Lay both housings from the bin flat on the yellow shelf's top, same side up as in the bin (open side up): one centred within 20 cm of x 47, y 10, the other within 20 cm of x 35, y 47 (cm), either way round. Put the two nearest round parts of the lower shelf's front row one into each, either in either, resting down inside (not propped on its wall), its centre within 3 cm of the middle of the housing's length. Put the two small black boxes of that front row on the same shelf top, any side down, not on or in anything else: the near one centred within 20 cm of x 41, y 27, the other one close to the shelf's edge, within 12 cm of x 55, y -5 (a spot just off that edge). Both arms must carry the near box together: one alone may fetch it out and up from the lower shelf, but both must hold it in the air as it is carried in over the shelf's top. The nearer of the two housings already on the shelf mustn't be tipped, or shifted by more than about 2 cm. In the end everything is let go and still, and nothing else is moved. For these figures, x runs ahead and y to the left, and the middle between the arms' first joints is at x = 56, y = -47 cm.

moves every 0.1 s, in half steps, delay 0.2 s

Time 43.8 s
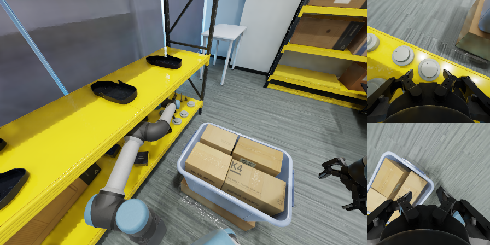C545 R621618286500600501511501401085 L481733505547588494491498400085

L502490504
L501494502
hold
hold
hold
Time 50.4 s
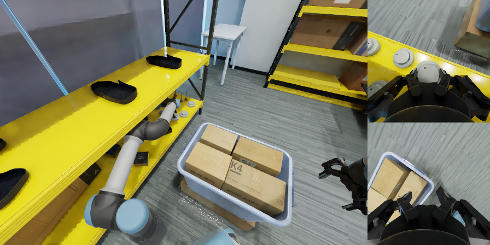C545 R621618286500600501511501401085 L481731504547588494488500401063

L573484555493416523490
L592476569492396527490
L603466575497376528490
L609458574501364528490
L609452563506356524490
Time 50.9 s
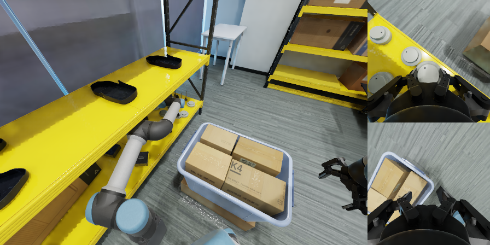C545 R621618286500600501511501401085 L489728511538592505521496402063

L605448554512352521490
L599440535519350518490
L591428523523348516490
L583412500530350513490
L575400482534350511490
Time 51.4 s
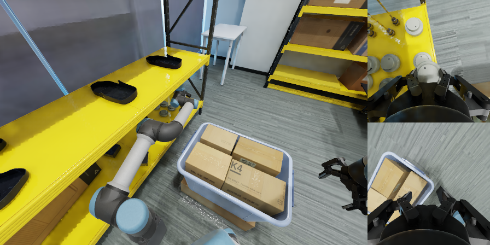C545 R621618286500600501511501401085 L504722519512596526582506443063

L567374453539354509490
L559354426542356510490
L543322389539368509490
L529296358537380510490
L507278333527404508490
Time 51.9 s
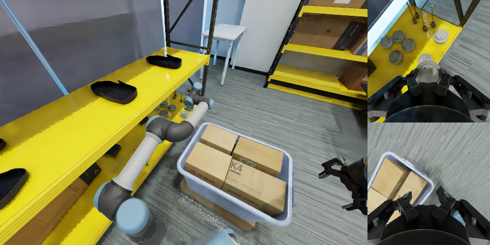C545 R621618286500600501511501401085 L515707516479590538597515518063

L489268317519424504490
L471266307510448502490
L457266300502464499490
L445270297495480498490
L435274295491492495490
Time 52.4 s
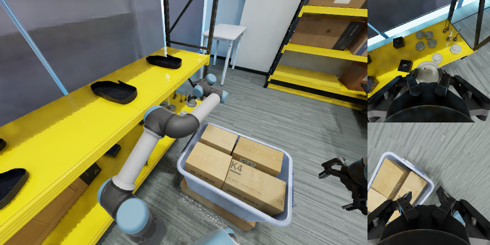C545 R621618286500600501511501401085 L516674492458584534576513564063

L426280294489502494490
L419284293488510492490
L405290295489518490490
L394296295488524488490
L373306303491530484490
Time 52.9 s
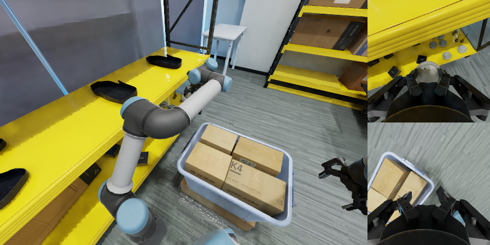C545 R621618286500600501511501401085 L506640462459587528574513566063

L354314309492532482490
L327332323495532478490
L302346334498528475490
L281366346501520473490
L267382354503514472490
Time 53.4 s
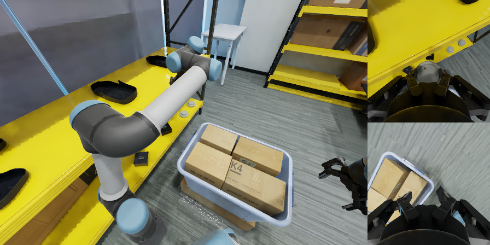C545 R621618286500600501511501401085 L487610433471591529583509554063

L256398359505500476490
L248408360506490480490
L244418358507474486490
L241426355504460489490
L238436349502444495490
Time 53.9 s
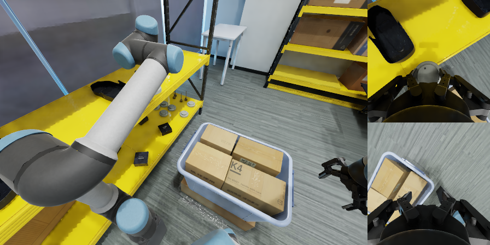C545 R621618286500600501511501401085 L452592412485594532586497550063

L239442345499430498490
L239448340496416502490
L241450335495406502490
L241454331493396503490
L243458325491390504490
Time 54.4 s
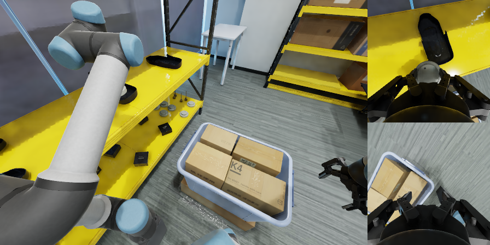C545 R621618286500600501511501401085 L412582390479594527568494574063

L246464322488384503490
L249468318486382504490
L252474315486382504490
L254480310485382505490
L255486307485386505490
